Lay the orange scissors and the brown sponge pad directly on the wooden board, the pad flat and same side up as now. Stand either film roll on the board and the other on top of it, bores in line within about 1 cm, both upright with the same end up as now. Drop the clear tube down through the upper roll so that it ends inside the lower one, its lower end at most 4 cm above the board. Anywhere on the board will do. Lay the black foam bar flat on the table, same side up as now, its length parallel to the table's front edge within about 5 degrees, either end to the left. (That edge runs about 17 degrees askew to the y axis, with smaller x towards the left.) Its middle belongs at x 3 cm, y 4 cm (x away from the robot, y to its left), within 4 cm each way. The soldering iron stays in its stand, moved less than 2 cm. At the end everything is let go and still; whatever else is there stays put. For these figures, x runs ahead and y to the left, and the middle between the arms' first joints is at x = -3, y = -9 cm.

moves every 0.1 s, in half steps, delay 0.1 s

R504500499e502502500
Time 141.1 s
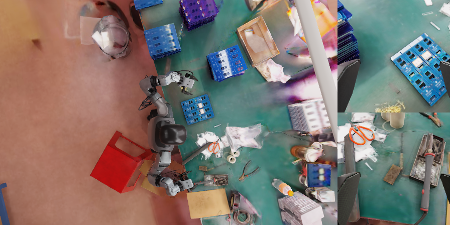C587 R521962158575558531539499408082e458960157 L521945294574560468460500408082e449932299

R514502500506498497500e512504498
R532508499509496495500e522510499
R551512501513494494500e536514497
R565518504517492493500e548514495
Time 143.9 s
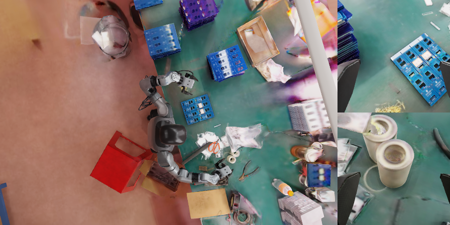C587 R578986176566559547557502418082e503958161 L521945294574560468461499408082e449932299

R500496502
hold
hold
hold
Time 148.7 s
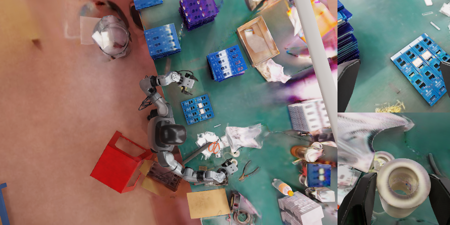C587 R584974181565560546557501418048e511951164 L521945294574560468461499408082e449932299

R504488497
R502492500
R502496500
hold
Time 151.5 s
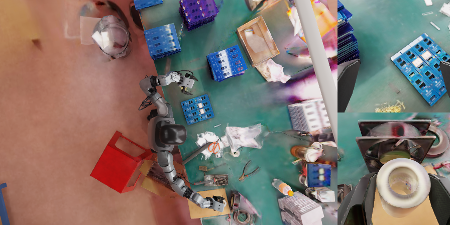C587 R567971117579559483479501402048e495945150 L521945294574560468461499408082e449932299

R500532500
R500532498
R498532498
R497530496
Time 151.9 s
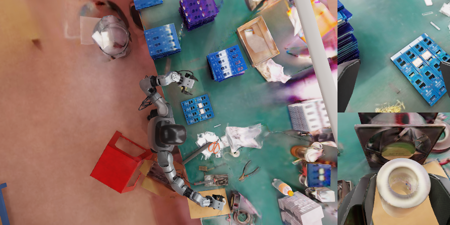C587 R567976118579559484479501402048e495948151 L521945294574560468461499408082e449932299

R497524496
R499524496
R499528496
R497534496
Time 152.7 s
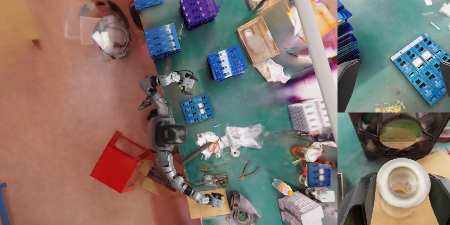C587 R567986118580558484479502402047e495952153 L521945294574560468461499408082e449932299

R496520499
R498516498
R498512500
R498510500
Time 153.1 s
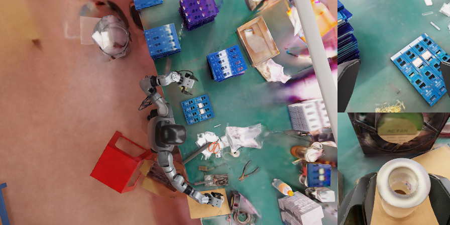C587 R566990118580558483478502402047e495953153 L521945294574560468461499408082e449932299

R500502502498498502518
R500502502500498502518
R500502500500498502515
hold
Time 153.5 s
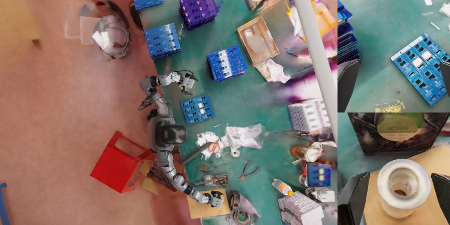C587 R566990118579558483478502402063e495953153 L521945294574560468461499408082e449932299

hold
hold
hold
R496490501
R490478503
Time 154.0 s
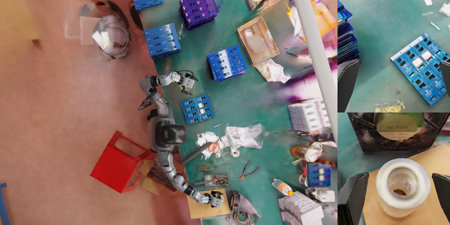C587 R566990117579559483479501402064e495953153 L521945294574560468461499408082e449932299

R489470506
R491464507
R491470505
R491470505
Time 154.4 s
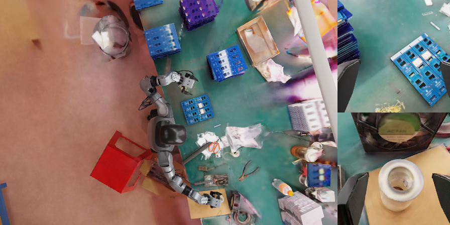C587 R564986118579560483480500402064e492953152 L521945294574560468461499408082e449932299

R488470504
R486468504
R486468504
R488470504
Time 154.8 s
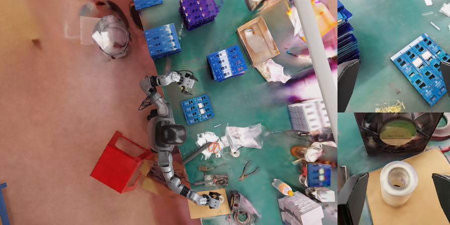C587 R562981118579560484480500402064e489952150 L521945294574560468461499408082e449932299

R494482503
R496492503
hold
hold
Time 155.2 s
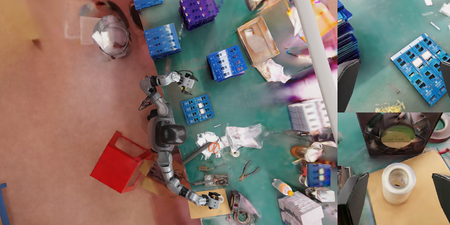C587 R561978119579559484480500402064e488951150 L521945294574560468461499408082e449932299

hold
hold
hold
hold
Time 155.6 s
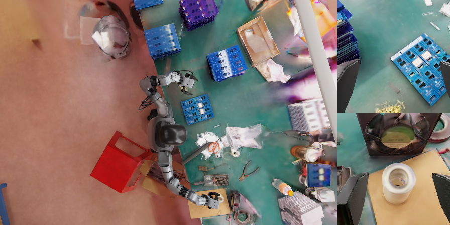C587 R561978119579559484479501402064e488951150 L521945294574560468461499408082e449932299

hold
hold
R503504508500498500500e502502502
R514510528501490504500e509502503
R527518559503478506500e517504508
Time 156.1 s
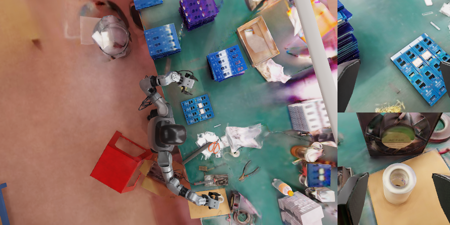C587 R561978119579559484480501402064e489951150 L521945294574560468461499408082e449932299

R541530595503466510500e528508512
R547536626504454514500e535510517
R547538649500446516500e544506522
R537538668499438518500e546506525
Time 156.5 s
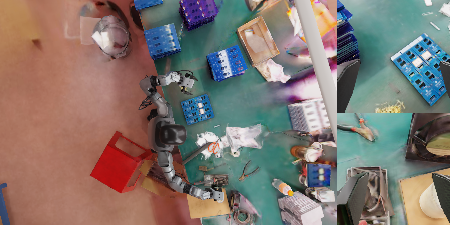C587 R569982137578563503501504400064e493952152 L521945294574560468461499408082e449932299

R528536684495432519500e549504529
R514532690493428519500e553500532
R498530688489426520500e554494534
R480528679485426518500e552492537
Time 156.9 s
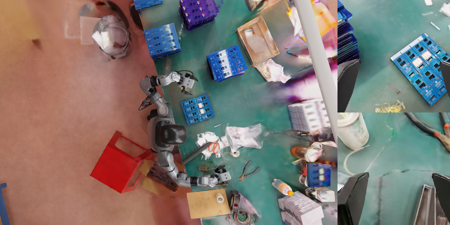C587 R574986174561571536546505411064e503952158 L521945294574560468461499408082e449932299

R466526665481428519500e548488539
R459522644478432515500e546486540
R453520618478438513500e540484537
R453520594477446511500e533486533
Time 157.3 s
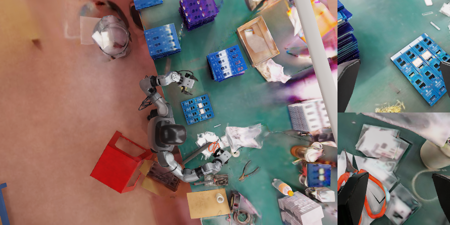C587 R568989200536580549578503438064e511950164 L521945294574560468461499408082e449932299

R458516571479456509500e529486530
R469510551483466507500e522488523
R480506529488480502500e515490516
R494502515494490499500e507494509
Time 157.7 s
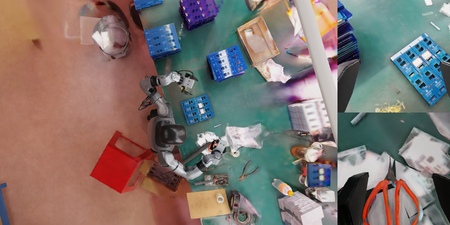C587 R562992210521586547590503456064e515948168 L521945294574560468461499408082e449932299

R499498508
R505494505
R507492505
R507492505
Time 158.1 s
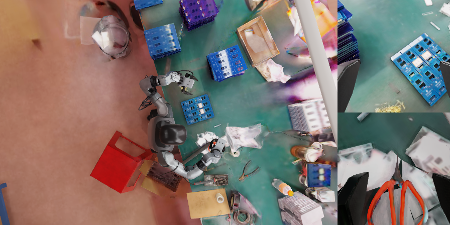C587 R561992210520586546590502457064e515948168 L521945294574560468461499408082e449932299

R507492505
R505494503
R502498502
hold
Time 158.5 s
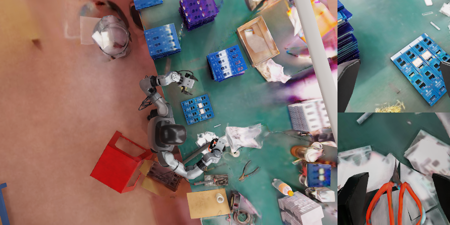C587 R562991211520586547591501458064e515948169 L521945294574560468461499408082e449932299

hold
hold
R501510506500500500472
R501522510500500500472
R501530510500502500485
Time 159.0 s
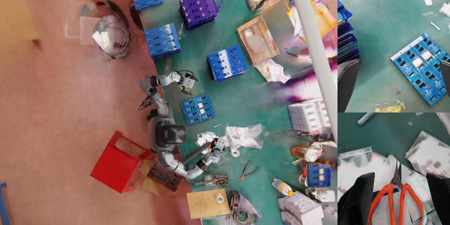C587 R562992212520586547591502458045e516948169 L521945294574560468461499408082e449932299

R501536506
R503536506
R503532504
R502524500
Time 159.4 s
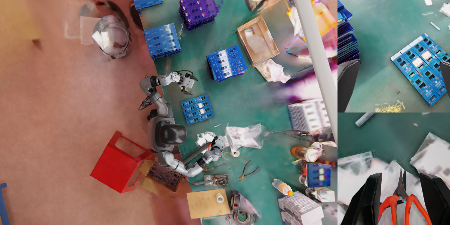C587 R562997214520586547590502457037e516951171 L521945294574560468461499408082e449932299

R500520498
R500512498
R500508498
R500506498498502500463
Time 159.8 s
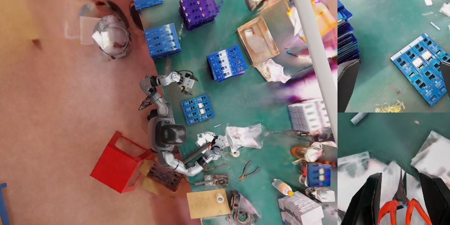C587 R562999215520586547590502457037e515952172 L521945294574560468461499408082e449932299

R498506498498500500463
R498504498498500500479
R498504498498500500489
R500504498498500500489
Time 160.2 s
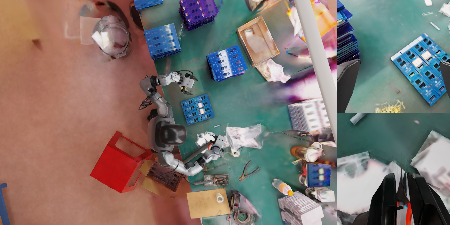C587 R562999215521586547590502457012e515952172 L521945294574560468461499408082e449932299

R498502498500500500489
R498490498
R498478500
R500468500
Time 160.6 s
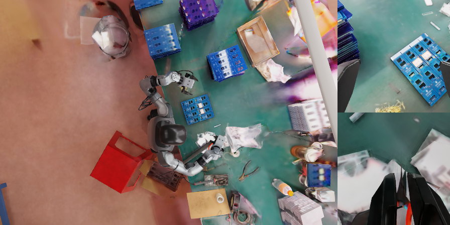C587 R562999214521587546590501457012e516952172 L521945294574560468461499408082e449932299

R503458504
R503456506
R501460506
R503460506
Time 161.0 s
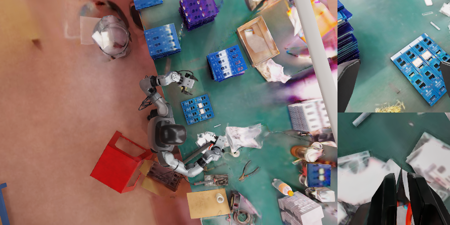C587 R562995213521587545590500456012e516949171 L521945294574560468461499408082e449932299

R501458504
R503458504
R501458504
R501458504
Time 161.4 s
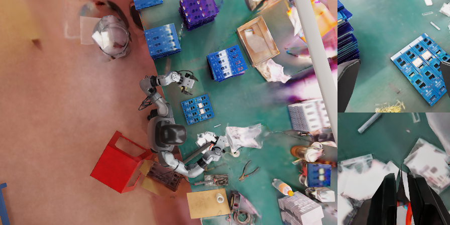C587 R562989213521587545590500456012e517946171 L521945294574560468461499408082e449932299

R501460504
R503472504
R502482502
R502488502
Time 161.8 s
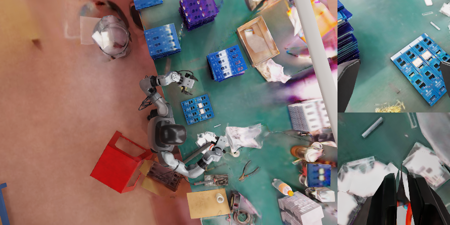C587 R562984214521587545590501456012e518944171 L521945294574560468461499408082e449932299

R502490502
R503488504
R503488504
R502492502
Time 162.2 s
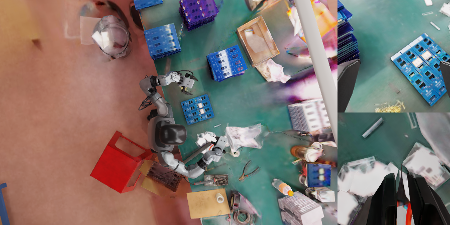C587 R562984214521586545590501456012e518944171 L521945294574560468461499408082e449932299

R502496502
hold
hold
hold
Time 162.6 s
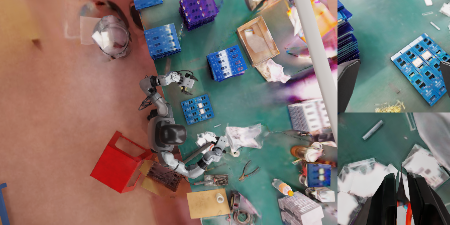C587 R563983214522586546590501456012e518943170 L521945294574560468461499408082e449932299

hold
R505500493500504500490e500500500
R519496475502514498490e497502494
R536492444503530495490e490504485
R551490405505546495490e484506476
R557490366503560493490e477508469
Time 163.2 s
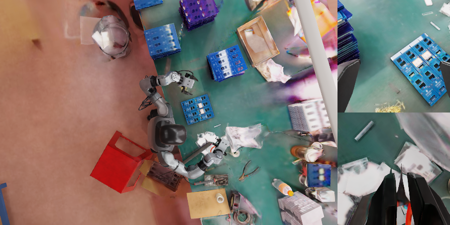C587 R566982209527585546585502448012e517944169 L521945294574560468461499408082e449932299

R556490332503570491490e472508464
R541490304503578493490e468508460
R520492281501586494490e464506459
R491494267501590496490e459502458
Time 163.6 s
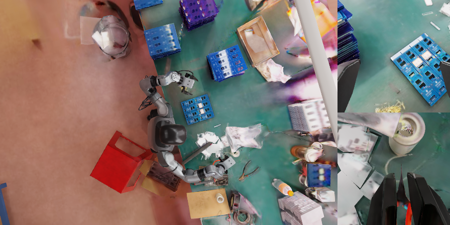C587 R574980179547582532555501417012e512945162 L521945294574560468461499408082e449932299

R460496261500590498490e457500458
R433498267500588500490e456496462
R409498283498584502490e457494466
R392498308499578504490e459490470
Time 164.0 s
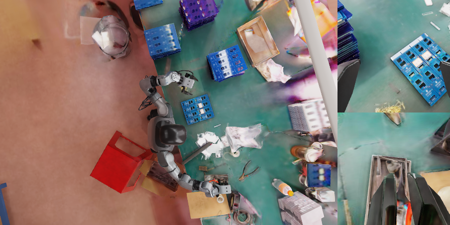C587 R565980134558582500498502400012e504945155 L521945294574560468461499408082e449932299

R386498335499570506490e462488473
R387500365499560506490e464488477
R397500394497550507490e469490482
R418500423497536507490e476492487
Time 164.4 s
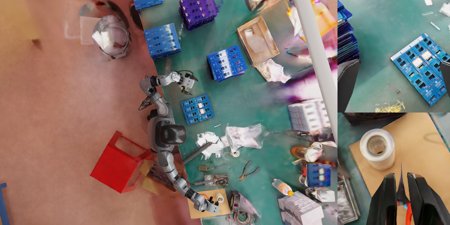C587 R547979110553583481460504408012e498943151 L521945294574560468461499408082e449932299

R444498450497524507490e487492492
R465500471495512507490e493494495
R477502483493504507490
R484500486493502507490
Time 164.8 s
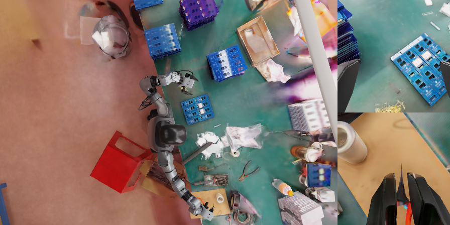C587 R541979105550583476452505413012e496942149 L521945294574560468461499408082e449932299

R488498490495500507490
R488498490495500507490
R486500490493500507490
R491500491495500505490
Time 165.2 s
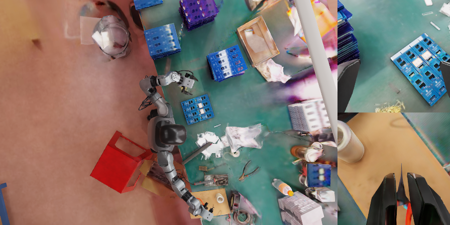C587 R541979105549583475451503413012e496942149 L521945294574560468461499408082e449932299

R495498495
hold
hold
hold
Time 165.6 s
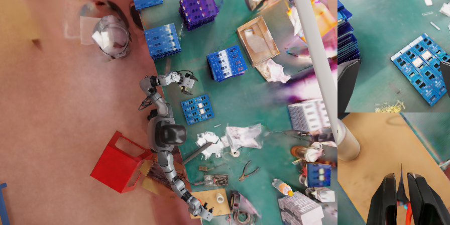C587 R540979104548584474451501413012e495942149 L521945294574560468461499408082e449932299

hold
R500512500
R500524500
R500532502
R500536502
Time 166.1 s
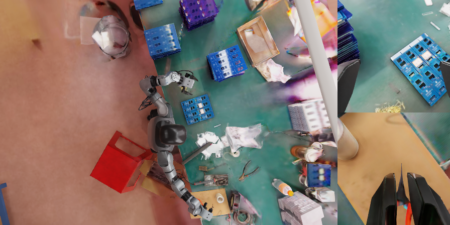C587 R540982104548584474452501413012e495944149 L521945294574560468461499408082e449932299

R502536502
R502534502
R500530502
R500530502
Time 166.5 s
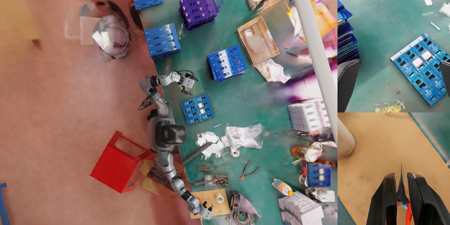C587 R540987104548584474452501412012e495946150 L521945294574560468461499408082e449932299

R500534502
R500538502
R498538502
R498538502
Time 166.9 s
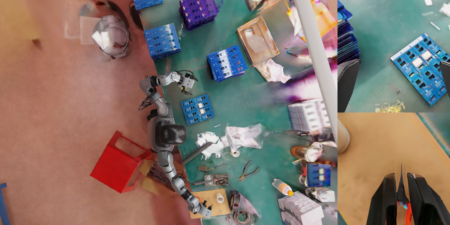C587 R540993104548584474452501412012e495948151 L521945294574560468461499408082e449932299

R501536504
R501530504
R501524504
R501518504
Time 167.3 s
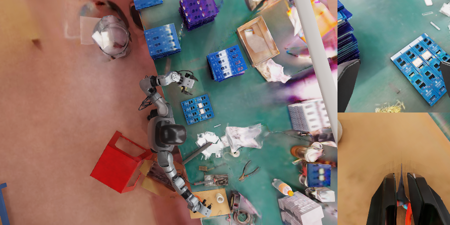C587 R539997104548584474452501413012e495950152 L521945294574560468461499408082e449932299

R503512504
R503508504
R503506504502500500524
R503504504500500500524
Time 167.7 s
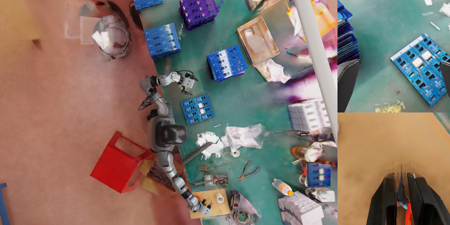C587 R539999104548584474451501413017e496950152 L521945294574560468461499408082e449932299

R503502504500500500517
R503502504
R501504504
hold
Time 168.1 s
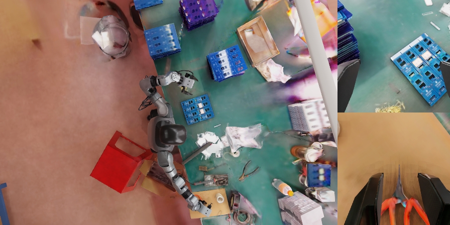C587 R540999104548584474451501413034e496950152 L521945294574560468461499408082e449932299

hold
R498490502
R494478503
R495472505
